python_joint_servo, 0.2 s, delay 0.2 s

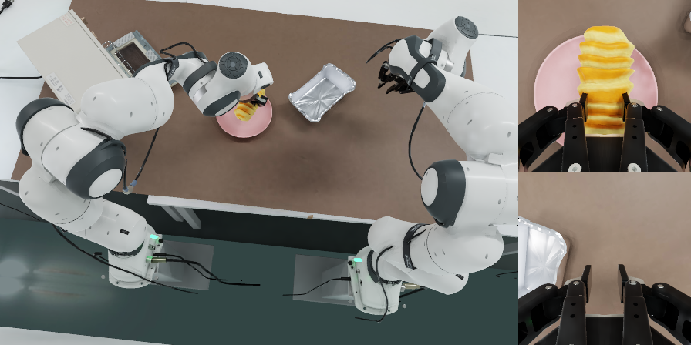R joints -28 -3 27 -127 19 129 11, 546 -368 140, 10 24 -97, -38 -89 -26, 30. L joints -19 1 -22 -132 14 150 -30, 475 72 91, 27 -8 -96, -31 -95 -1, 38. Camera -145 -10 1166, 32 2 -95, 10 -99 1
right.servo_j([-0.496, -0.052, 0.464, -2.213, 0.339, 2.246, 0.196])
right.gripper.move(0.030)
left.servo_j([-0.333, 0.016, -0.388, -2.305, 0.246, 2.613, -0.530])
left.gripper.move(0.038)

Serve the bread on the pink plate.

left.servo_j([-0.316, -0.001, -0.377, -2.408, 0.295, 2.716, -0.613])
left.gripper.move(0.037)
